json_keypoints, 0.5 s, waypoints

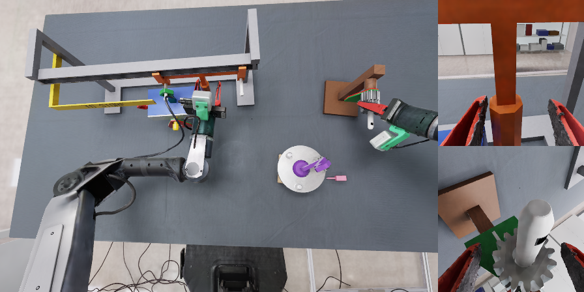R 481 -378 169, 53 41 -74, 14 82 55, 63. L 548 52 196, 99 -13 -6, -13 -99 -3, 51. Camera 304 -8 717, 15 7 -99, -2 -100 -7
{"right": {"points": [417.5, -426.7, 257.4, 475.6, -411.8, 145.5, 487.4, -343.7, 191.5]}, "left": {"points": [429.4, 67.3, 203.1, 543.5, 16.8, 194.7, 552.8, 86.7, 196.8]}}

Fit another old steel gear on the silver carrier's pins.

{"right": {"points": [417.6, -427.0, 257.9, 478.6, -397.1, 156.4, 485.4, -359.7, 181.7]}, "left": {"points": [429.3, 67.1, 203.2, 543.5, 16.6, 194.7, 552.8, 86.6, 196.8]}}
